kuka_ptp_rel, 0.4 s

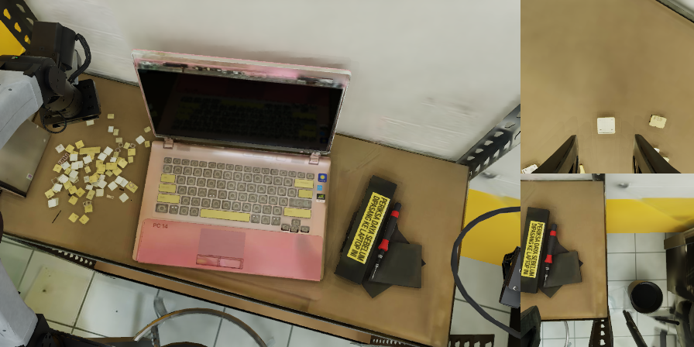R joints -12 78 99 -83 -5 -12, 280 -356 311, 47 -2 -88, 0 -100 2, 98. L joints 10 119 88 -46 -5 -18, 432 403 45, 21 12 -97, 48 -88 -1, 36. Camera 123 -36 895, 31 8 -95, 25 -97 0

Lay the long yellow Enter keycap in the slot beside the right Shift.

R: GRIP(98.2)
L: PTP_REL {A1 0.25, A2 -4.23, A3 -5.81, A4 -1.83, A5 1.40, A6 5.44}
L: GRIP(48.5)
